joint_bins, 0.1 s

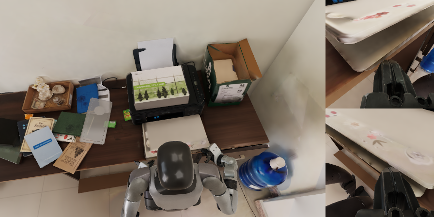R joints 25 -25 -22 -24 11 16 62, 176 -179 54, 59 63 -50, 72 -69 -3, 0. L joints 37 20 -6 -7 -6 -27 -33, 140 97 4, 74 -61 -29, -63 -78 2, 0. Camera -155 43 1066, 52 -1 -86, -4 -100 -1

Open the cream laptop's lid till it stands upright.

132 127 129 130 128 126 130 0 128 128 128 128 128 128 128 0
